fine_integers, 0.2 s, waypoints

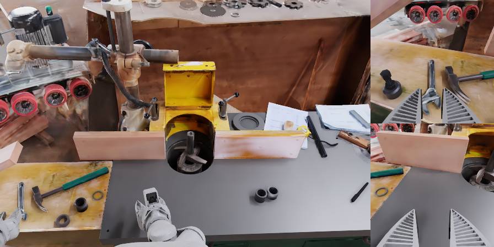R 503 76 93, 77 20 -61, 25 -97 0, 59. L 475 548 94, 78 24 -57, 30 -95 1, 36. Camera -116 -17 1030, 74 -4 -67, -5 -100 1
50339,7644,9319,-26976,-3439,-13262,5865,47484,54751,9450,-26410,-4167,-13780,3642

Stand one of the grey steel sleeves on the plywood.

50703,956,9053,-27733,-1575,-13484,6146,47535,54756,9441,-26449,-4107,-13778,3790
